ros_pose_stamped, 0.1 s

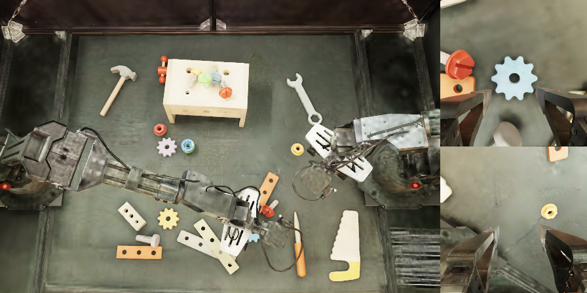R -1 -266 98, 0 5 -100, 67 74 3, 53. L -145 -83 14, -11 -27 -96, -92 39 0, 54. Camera -221 -16 932, 30 0 -95, 0 -100 0
right_pose: {position: {x: -0.0008, y: -0.2660, z: 0.0984}, orientation: {x: -0.357, y: -0.934, z: -0.021, w: 0.010}}
right_gripper: {position: 0.0533}
left_pose: {position: {x: -0.1455, y: -0.0825, z: 0.0138}, orientation: {x: 0.547, y: -0.824, z: 0.082, w: 0.120}}
left_gripper: {position: 0.0539}

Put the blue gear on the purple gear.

right_pose: {position: {x: -0.0003, y: -0.2685, z: 0.0887}, orientation: {x: -0.357, y: -0.934, z: -0.004, w: 0.002}}
right_gripper: {position: 0.0546}
left_pose: {position: {x: -0.1456, y: -0.0825, z: 0.0138}, orientation: {x: 0.546, y: -0.825, z: 0.083, w: 0.120}}
left_gripper: {position: 0.0542}
